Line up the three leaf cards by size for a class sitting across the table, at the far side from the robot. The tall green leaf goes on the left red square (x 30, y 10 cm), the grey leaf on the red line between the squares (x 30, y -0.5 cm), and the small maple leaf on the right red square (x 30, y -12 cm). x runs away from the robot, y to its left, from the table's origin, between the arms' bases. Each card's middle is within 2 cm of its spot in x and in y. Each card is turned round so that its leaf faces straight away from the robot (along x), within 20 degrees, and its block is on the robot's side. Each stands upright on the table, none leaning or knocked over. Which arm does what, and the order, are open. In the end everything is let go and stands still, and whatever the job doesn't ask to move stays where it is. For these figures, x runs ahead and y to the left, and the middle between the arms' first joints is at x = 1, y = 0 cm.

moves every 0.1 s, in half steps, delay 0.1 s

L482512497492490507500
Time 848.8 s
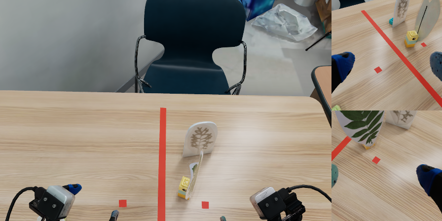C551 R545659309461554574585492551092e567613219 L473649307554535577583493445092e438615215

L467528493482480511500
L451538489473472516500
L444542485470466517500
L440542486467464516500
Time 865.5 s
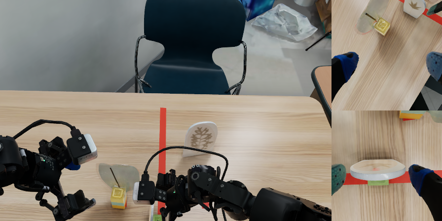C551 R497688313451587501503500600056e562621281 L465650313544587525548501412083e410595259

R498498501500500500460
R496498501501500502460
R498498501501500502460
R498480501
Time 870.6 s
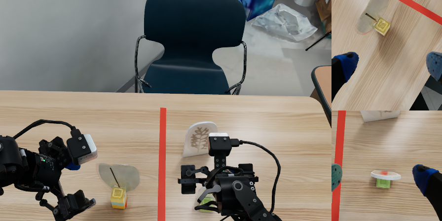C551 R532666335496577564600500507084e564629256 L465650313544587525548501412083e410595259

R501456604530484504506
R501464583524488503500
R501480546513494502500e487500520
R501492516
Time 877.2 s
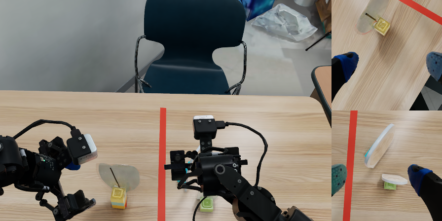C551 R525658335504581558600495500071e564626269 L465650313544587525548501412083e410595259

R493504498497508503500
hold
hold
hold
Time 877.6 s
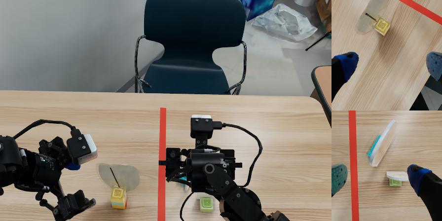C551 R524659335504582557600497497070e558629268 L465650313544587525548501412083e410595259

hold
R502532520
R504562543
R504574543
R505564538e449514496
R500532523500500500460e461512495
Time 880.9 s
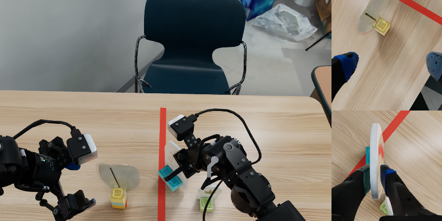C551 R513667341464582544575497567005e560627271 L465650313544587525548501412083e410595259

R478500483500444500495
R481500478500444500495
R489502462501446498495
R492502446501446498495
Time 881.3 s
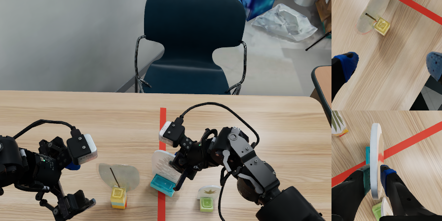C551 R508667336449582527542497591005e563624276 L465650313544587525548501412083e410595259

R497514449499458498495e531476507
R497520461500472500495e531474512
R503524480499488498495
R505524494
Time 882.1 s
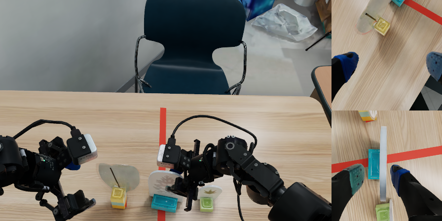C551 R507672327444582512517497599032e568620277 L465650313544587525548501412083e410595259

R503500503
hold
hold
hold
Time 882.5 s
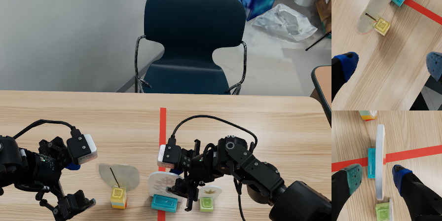C551 R507672327444582512517497599035e570618277 L465650313544587525548501412083e410595259

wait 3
R520470496
R540442493
R556406492
R560384491e572422489
R546392495506498500500e560422497
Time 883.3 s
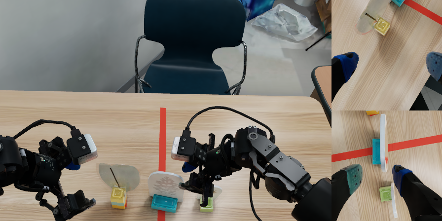C551 R517656325443582511518499598035e577611276 L465650313544587525548501412083e410595259

R531410499506498498500
R508454493
R500482500
hold
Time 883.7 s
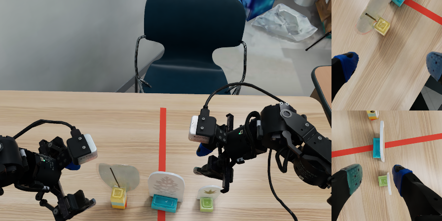C551 R520645325443582513517497598035e584602275 L465650313544587525548501412083e410595259

hold
hold
hold
hold
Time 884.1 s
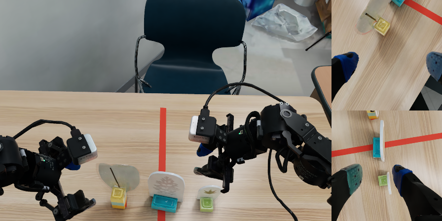C551 R521645325444582513517497598035e584602275 L465650313544587525548501412083e410595259

hold
hold
hold
hold
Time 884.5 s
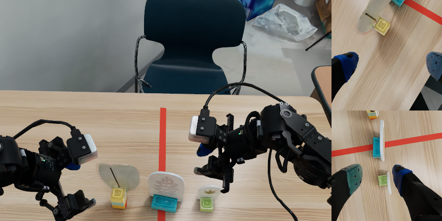C551 R521645325444582513517497598035e584602275 L465650313544587525548501412083e410595259

hold
hold
hold
hold
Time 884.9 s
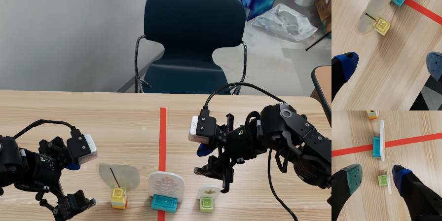C551 R521645325444582513517497598035e584602275 L465650313544587525548501412083e410595259

done
